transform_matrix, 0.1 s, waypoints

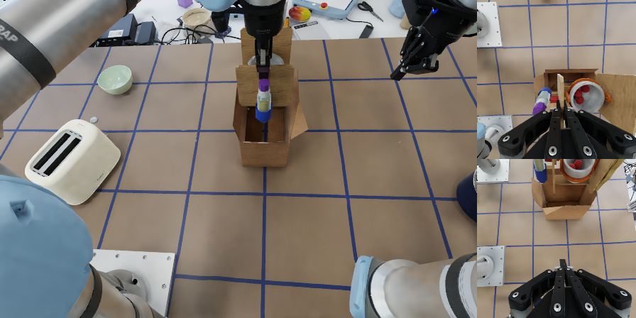R 486 -301 312, 1 26 -97, 100 -3 0, 0. L 476 3 336, 0 0 -100, 100 -2 0, 7. Camera 1 -2 775, 49 10 -87, 6 -100 -8
right matrix: 0.024 1.000 0.005 0.486 0.966 -0.025 0.257 -0.301 0.257 -0.001 -0.966 0.312; gripper: 0.000
left matrix: 0.020 1.000 0.002 0.476 1.000 -0.020 0.001 0.003 0.001 0.002 -1.000 0.336; gripper: 0.007

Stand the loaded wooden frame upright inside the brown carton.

right matrix: 0.030 1.000 0.002 0.486 0.968 -0.029 0.250 -0.301 0.250 -0.006 -0.968 0.312
left matrix: 0.022 1.000 0.002 0.470 1.000 -0.022 0.001 0.002 0.001 0.002 -1.000 0.314; gripper: 0.000
